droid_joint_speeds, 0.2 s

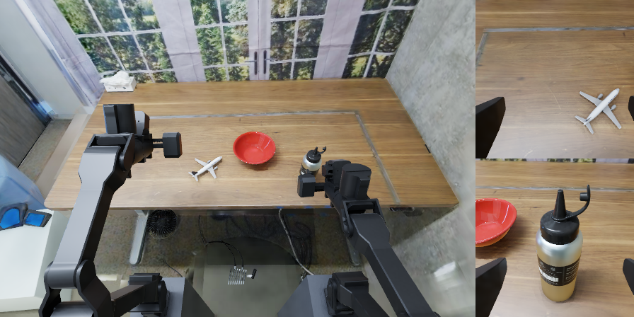R joints 2 48 30 -8 -1 0, 310 -236 183, 90 5 -43, 5 -100 -1, 86. L joints -1 69 75 -45 0 0, 351 247 288, 77 0 -63, 0 -100 0, 86. Camera -112 6 795, 62 1 -79, -1 -100 -3

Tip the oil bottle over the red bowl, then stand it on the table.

[0.06, 0.08, -1.27, 1.87, 0.01, 0.00, 0.00, 0.00, 0.00, 0.00, 0.00, 0.00, 0.00, 0.00]
